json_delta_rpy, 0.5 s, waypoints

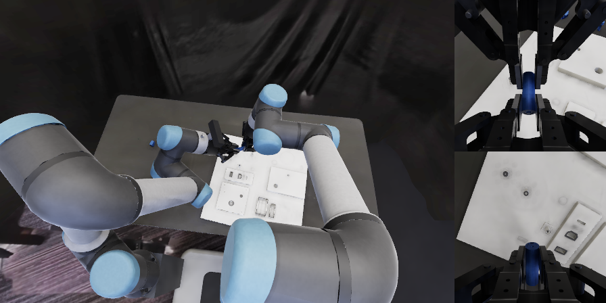R 470 -86 135, -7 19 -98, -94 -34 0, 14. L 455 -44 133, 26 -72 -64, -94 -35 0, 14. Camera 40 -42 951, 44 3 -90, 10 -100 2

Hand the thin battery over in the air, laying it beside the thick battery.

{"right": {"position": {"x": 0.1, "y": 0.1, "z": 0.2}, "grip": 0.36}, "left": {"position": {"x": 0.3, "y": -0.4, "z": 0.1}, "rotation": {"roll": 0.0, "pitch": -0.1, "yaw": 0.0}, "grip": 0.00}}
